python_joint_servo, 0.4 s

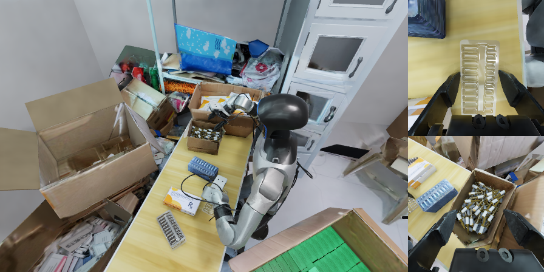R joints -15 -49 -18 -24 10 73 60, 291 -241 163, 58 37 -72, 52 -85 -1, 82. L joints -29 54 -53 -28 5 41 -60, 171 72 18, -10 -41 -91, -98 19 2, 65. Camera 92 515 920, 21 -65 -74, -95 -31 0
right.servo_j([-0.258, -0.847, -0.311, -0.416, 0.174, 1.268, 1.046])
right.gripper.move(0.082)
left.servo_j([-0.502, 0.949, -0.920, -0.488, 0.090, 0.720, -1.043])
left.gripper.move(0.065)

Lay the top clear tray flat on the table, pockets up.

right.gripper.move(0.079)
left.servo_j([-0.498, 0.948, -0.921, -0.485, 0.090, 0.714, -1.040])
left.gripper.move(0.061)
